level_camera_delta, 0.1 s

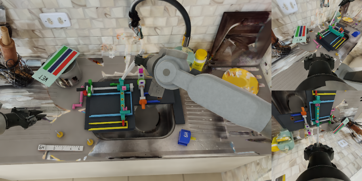R 7 673 513, -33 67 67, -91 -40 -5, 14. L -376 789 326, 37 79 49, 80 0 -60, 22. Camera 952, 0 88 48, 100 0 0

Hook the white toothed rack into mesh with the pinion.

R527515501499501517486 L500500500500500500500
